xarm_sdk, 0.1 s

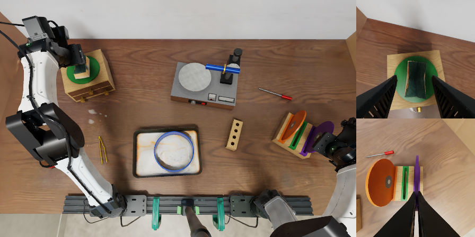R 213 -460 143, 48 -31 -82, -54 -84 0, 5. L 530 441 169, 56 15 -82, 25 -97 0, 66. Camera 64 35 786, 34 0 -94, 0 -100 0
right.set_servo_cartesian([212.8, -459.5, 142.9, -180.0, -35.0, -32.9])
right.set_gripper_position(47)
left.set_servo_cartesian([530.5, 441.2, 168.8, -179.8, -35.2, 14.3])
left.set_gripper_position(587)

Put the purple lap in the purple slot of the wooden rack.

right.set_servo_cartesian([212.0, -459.1, 128.5, -180.0, -34.5, -32.9])
right.set_gripper_position(0)
left.set_servo_cartesian([530.4, 441.2, 168.8, -179.9, -35.2, 14.2])
left.set_gripper_position(598)
